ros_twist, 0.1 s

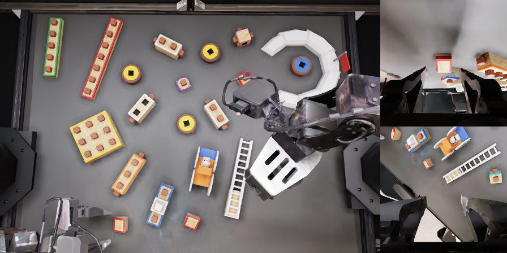R -12 -120 238, -30 25 -92, 58 -72 -38, 50. L -130 187 46, -1 -71 -70, 100 -1 1, 55. Camera 3 0 712, 14 0 -99, 0 -100 0

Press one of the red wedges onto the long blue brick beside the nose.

right_twist: {linear: {x: 0.000, y: 0.000, z: 0.000}, angular: {x: 0.00, y: 0.00, z: 0.00}}
right_gripper: {position: 0.050}
left_twist: {linear: {x: 0.000, y: -0.007, z: -0.002}, angular: {x: 0.00, y: 0.00, z: 0.00}}
left_gripper: {position: 0.056}
